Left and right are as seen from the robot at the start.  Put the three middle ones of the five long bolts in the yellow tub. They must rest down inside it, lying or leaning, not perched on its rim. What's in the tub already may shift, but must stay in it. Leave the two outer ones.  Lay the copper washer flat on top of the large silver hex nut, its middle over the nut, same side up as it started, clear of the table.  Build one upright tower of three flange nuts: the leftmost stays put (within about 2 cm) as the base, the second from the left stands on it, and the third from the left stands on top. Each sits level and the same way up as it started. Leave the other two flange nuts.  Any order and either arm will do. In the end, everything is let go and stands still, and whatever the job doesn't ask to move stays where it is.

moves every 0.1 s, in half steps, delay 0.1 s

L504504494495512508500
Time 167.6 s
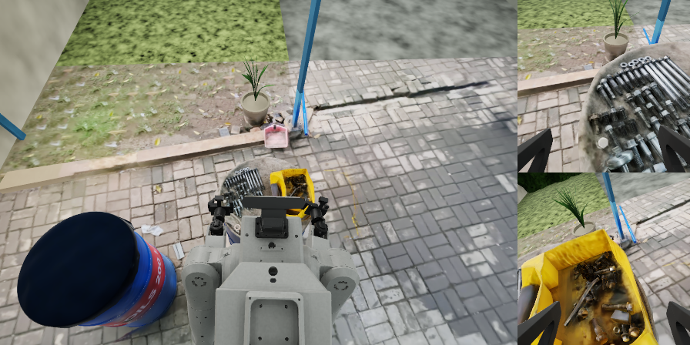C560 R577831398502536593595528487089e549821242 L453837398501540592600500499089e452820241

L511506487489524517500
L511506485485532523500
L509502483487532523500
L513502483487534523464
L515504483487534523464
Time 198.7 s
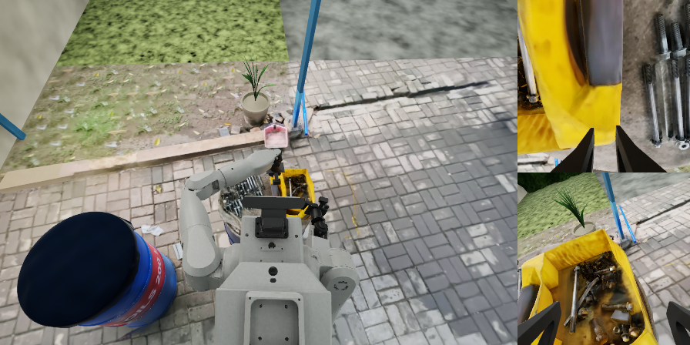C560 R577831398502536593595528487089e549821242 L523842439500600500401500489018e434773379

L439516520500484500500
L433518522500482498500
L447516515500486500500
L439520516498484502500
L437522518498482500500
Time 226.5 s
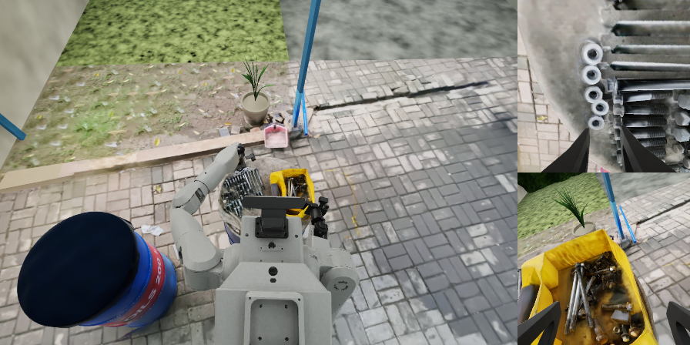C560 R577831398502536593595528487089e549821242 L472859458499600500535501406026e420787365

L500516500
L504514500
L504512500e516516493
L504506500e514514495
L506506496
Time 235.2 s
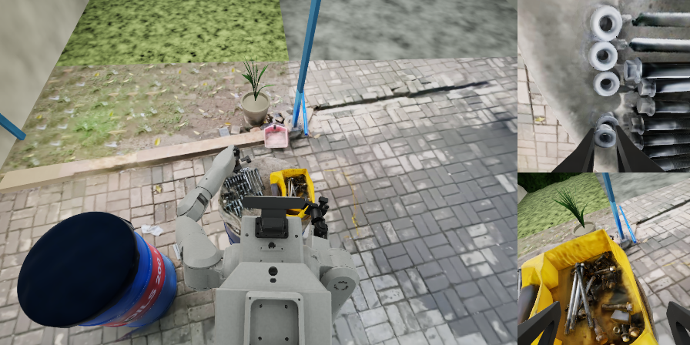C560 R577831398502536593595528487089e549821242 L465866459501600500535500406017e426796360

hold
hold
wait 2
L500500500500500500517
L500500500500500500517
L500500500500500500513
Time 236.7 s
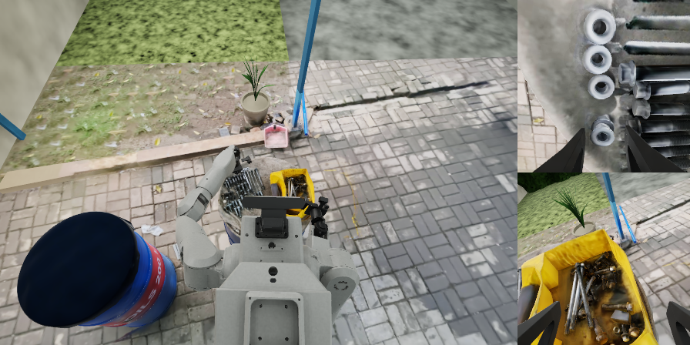C560 R577831398502536593595528487089e549821242 L466866458501600498534498406033e426795360

L509472511502500502493
L519484517502502502493
L529494514502502502495
L527498508e528508504
L520498507e526508502
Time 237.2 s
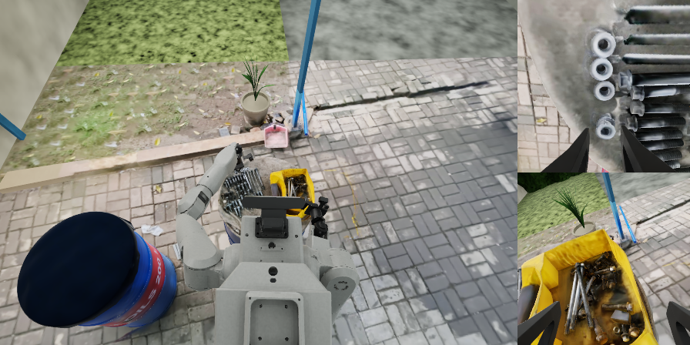C560 R577831398502536593595528487089e549821242 L469861460500600500533499406026e427794362

L514502505500500500500
L514502503
L512500505500502500500
L512498507
L515496509
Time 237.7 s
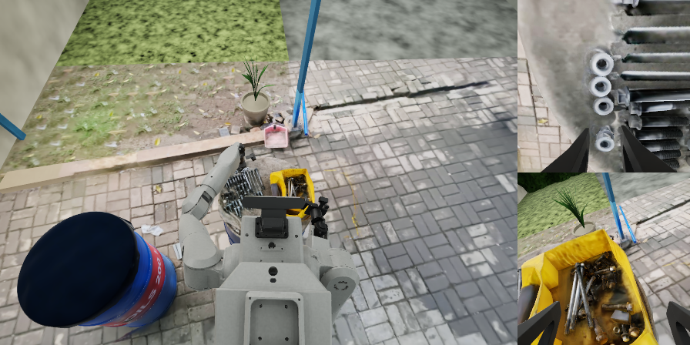C560 R577831398502536593595528487089e549821242 L473862461500600499533499405026e431795363

L512496507
L506498504
hold
L496500502
L496500502
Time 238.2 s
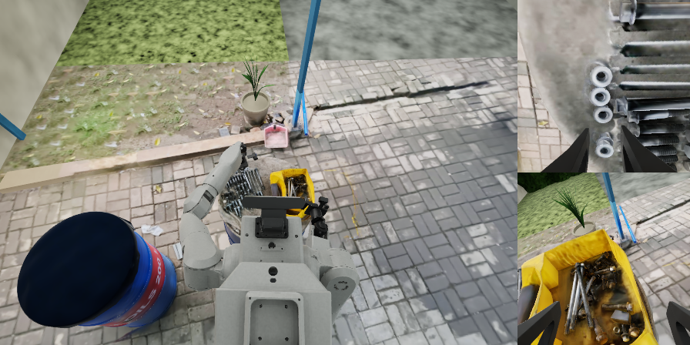C560 R577831398502536593595528487089e549821242 L475862462501600499532499405026e433794364

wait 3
L498504504500514500500
L498510504500526500500
L498510504500522500500
L500510502500512500500
L502512502
L502508500
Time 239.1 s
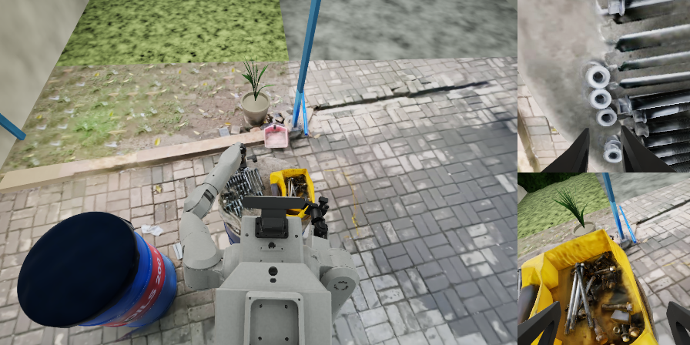C560 R577831398502536593595528487089e549821242 L474864463500600499519499402026e433794364

L504504500
hold
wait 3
L502506498
L502512498
L502516498
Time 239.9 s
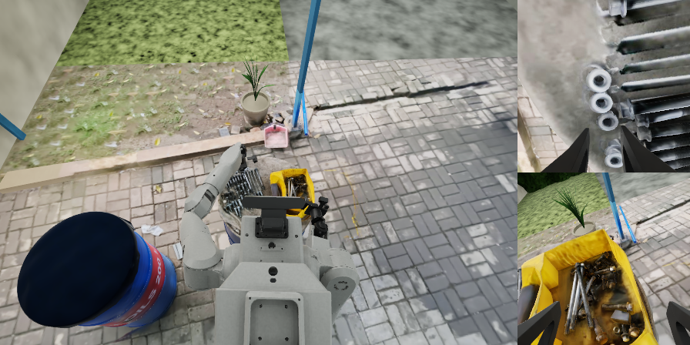C560 R577831398502536593595528487089e549821242 L474865463500600500518500402026e434794364

L502512498
L502514496
L502516498
L502516498
L502512496
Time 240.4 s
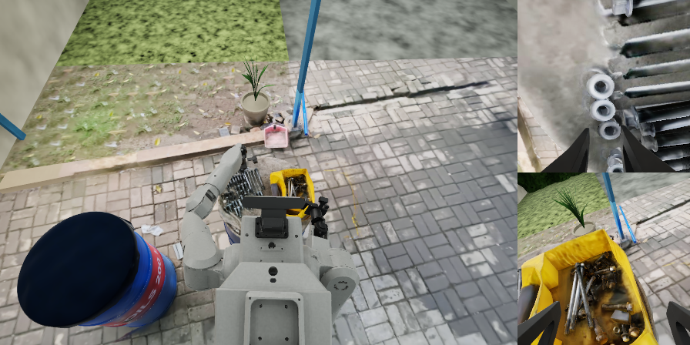C560 R577831398502536593595528487089e549821242 L474868463500600500518500402026e435795364

L502506496
hold
hold
hold
L502502498500500500485
L500502498500500500485
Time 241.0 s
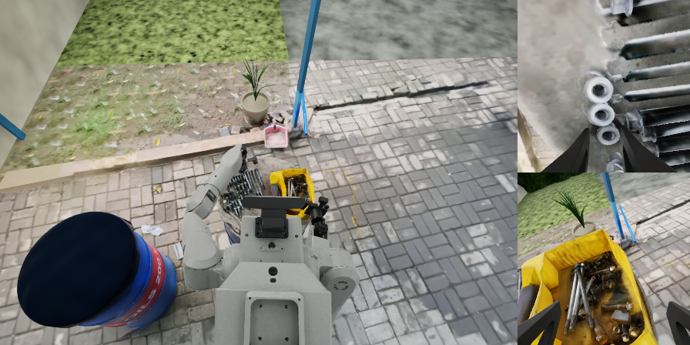C560 R577831398502536593595528487089e549821242 L474869463500600500518500402019e436795364

L500500498500500500492
L502500500500500500494
L500500498500500500494
L500500498500500500494
L500500500500500500504
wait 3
L494492500
L486484503
L488468503
L488454503
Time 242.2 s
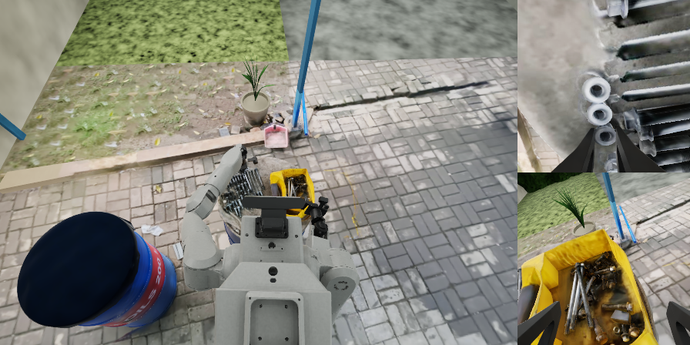C560 R577831398502536593595528487089e549821242 L474868462500600500517500402017e435795364

L478442495
L467434490
L459460487
L455486487
L467502486
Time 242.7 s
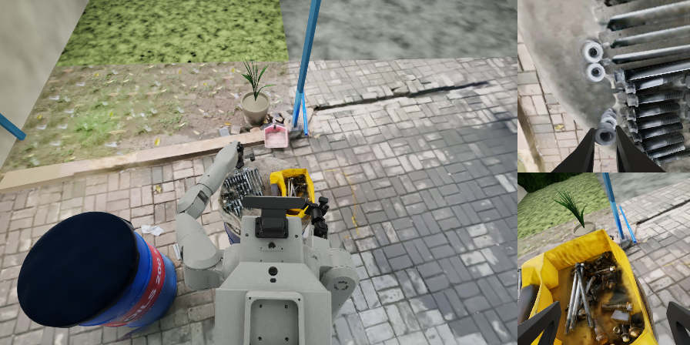C560 R577831398502536593595528487089e549821242 L469856461500600500517500401017e426793363

L479504487
L492508493
L500508498
L502510500
L502512502
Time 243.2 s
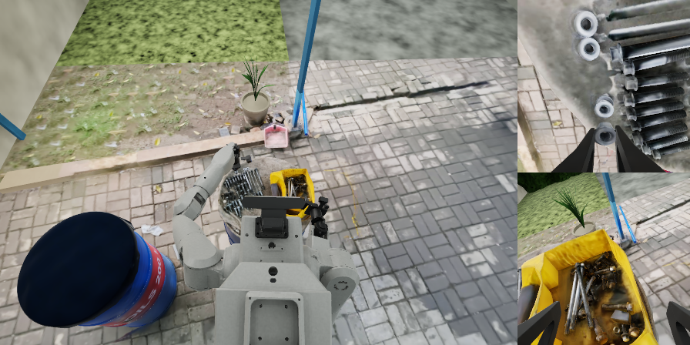C560 R577831398502536593595528487089e549821242 L465858459499600500518500402017e422793360

L500516500
L498512500
L500504500
hold
hold
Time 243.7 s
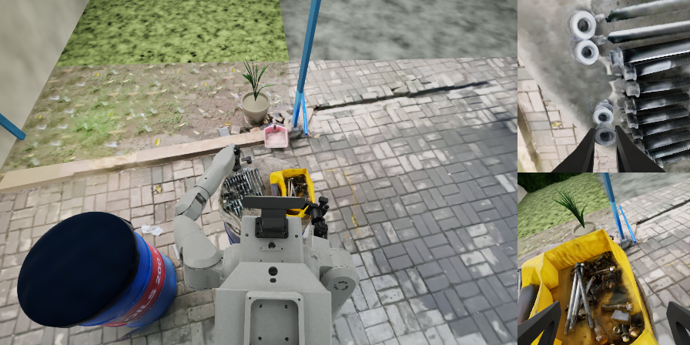C560 R577831398502536593595528487089e549821242 L465861458499600500518500402017e424794360

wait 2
L500504504
L502510504
L502512502
L502510500
L500512500
L498510500
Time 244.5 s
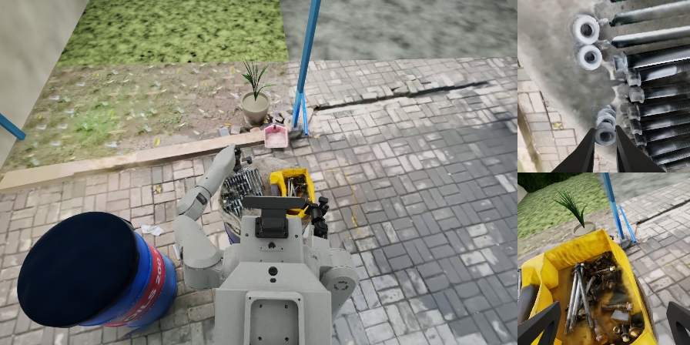C560 R577831398502536593595528487089e549821242 L466863459499600500518500402017e425795361

L498506498
hold
hold
hold
L500502500500500500522
L500500500500500500522
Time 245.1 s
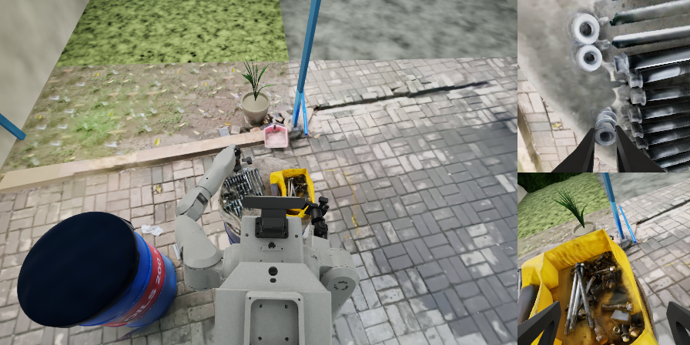C560 R577831398502536593595528487089e549821242 L466864459499600500518500402020e425795360

L500500500500500500515
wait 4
L496494500
L494488500
L494476500
L496466500
L496436502
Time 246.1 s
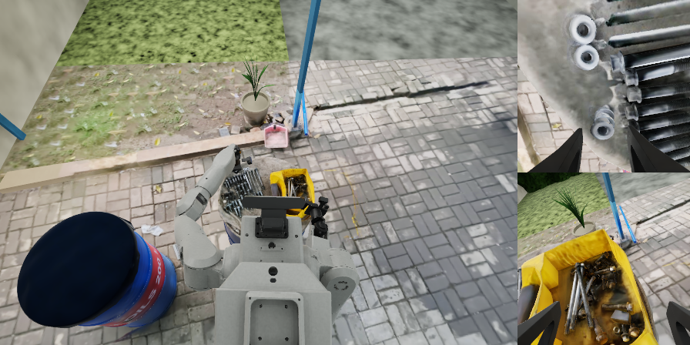C560 R577831398502536593595528487089e549821242 L466862458500600499517500401038e424794361

L496406504
L497388508
L493386510
L493430508
L494474504e484480507
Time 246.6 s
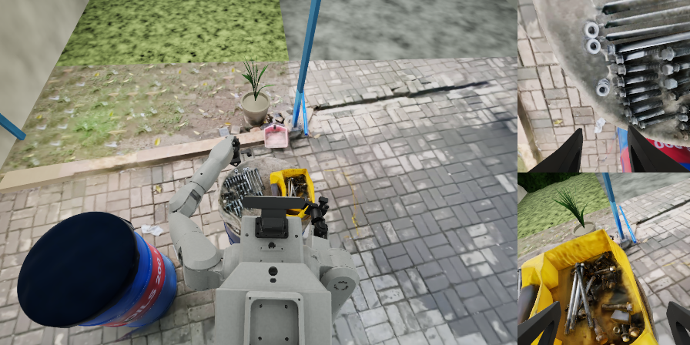C560 R577831398502536593595528487089e549821242 L466840459501600500517499402038e418788363

L496502498e490490503
L497510492
L496502498
hold
hold
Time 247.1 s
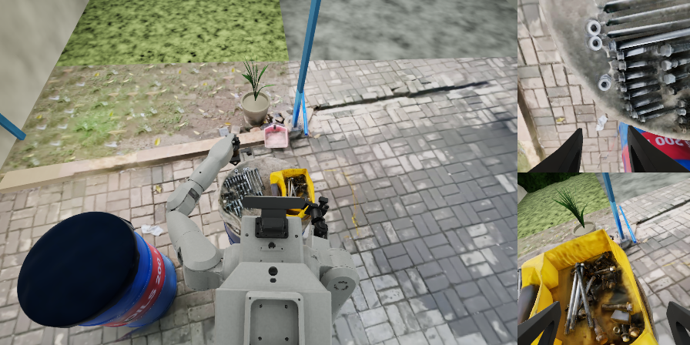C560 R577831398502536593595528487089e549821242 L466839459500600500517500401038e416786364

hold
hold
hold
hold
hold
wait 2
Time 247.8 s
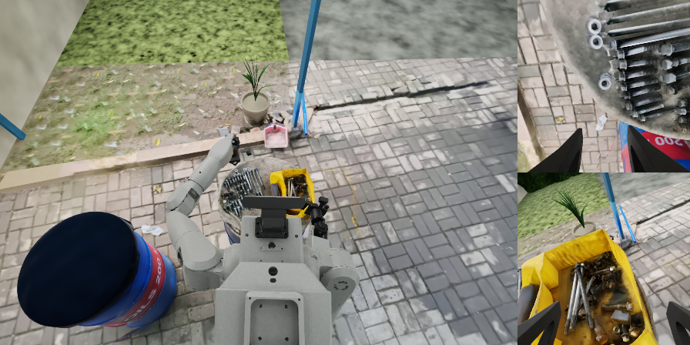C560 R577831398502536593595528487089e549821242 L465839459500600500517500402038e416786364

hold
hold
hold
hold
hold
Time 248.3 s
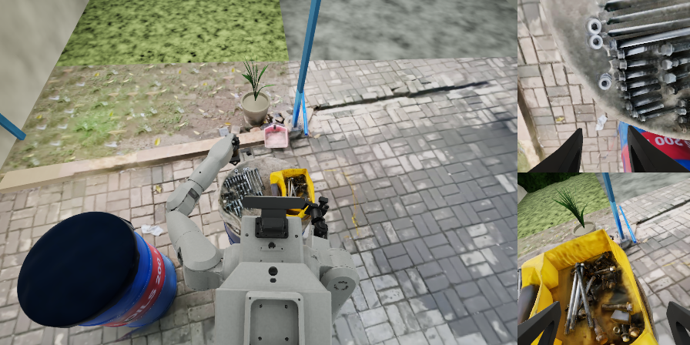C560 R577831398502536593595528487089e549821242 L465839459500600500517500402038e416786364

hold
hold
hold
hold
hold
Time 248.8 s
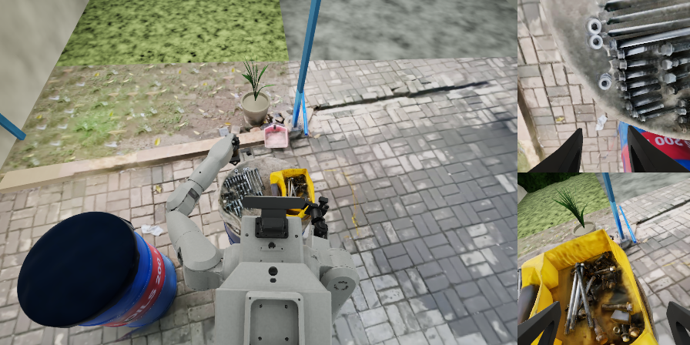C560 R577831398502536593595528487089e549821242 L465839459500600500517500402038e416786364

done
